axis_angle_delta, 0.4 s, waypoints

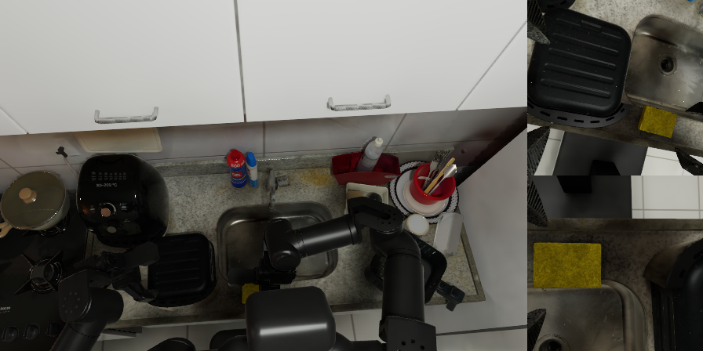R 234 39 90, 1 18 -98, 100 -3 0, 91. L 263 341 241, 9 -33 -94, -96 -27 1, 90. Camera 40 38 1377, 42 -2 -91, -6 -100 0

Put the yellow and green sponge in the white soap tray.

right position: 0.1 1.3 -5.2; rotation: -0.67 -0.26 -0.70 0.6; gripper: 9.0
left position: 0.0 0.0 0.0; rotation: 0.32 -0.16 -0.93 0.2; gripper: 9.0
